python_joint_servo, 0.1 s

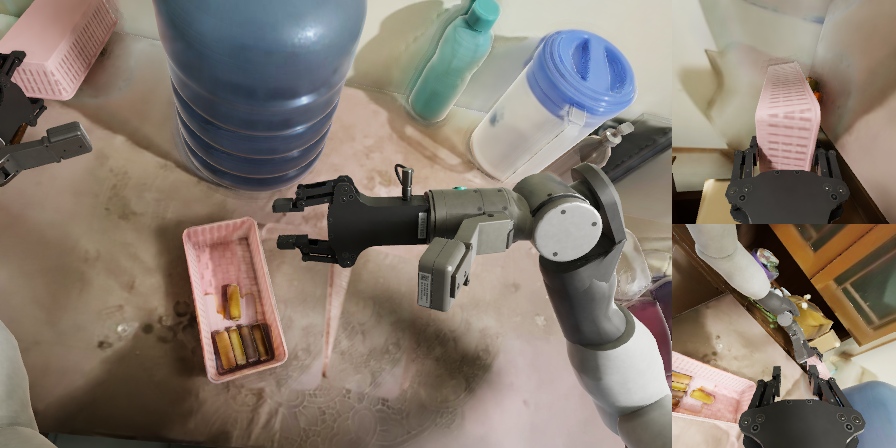R joints 37 10 -45 -108 -6 4 60, 298 200 305, -9 96 -25, 62 25 74, 33. L joints -17 44 -10 -42 50 -38 -1, 567 612 99, 98 0 -17, -17 -17 -97, 59. Camera 118 219 706, 42 -15 -89, 8 -98 21
right.servo_j([0.654, 0.172, -0.779, -1.887, -0.107, 0.077, 1.042])
right.gripper.move(0.033)
left.servo_j([-0.295, 0.764, -0.177, -0.738, 0.871, -0.657, -0.014])
left.gripper.move(0.059)

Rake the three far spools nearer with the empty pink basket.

right.gripper.move(0.034)
left.servo_j([-0.304, 0.762, -0.169, -0.719, 0.880, -0.663, -0.001])
left.gripper.move(0.018)
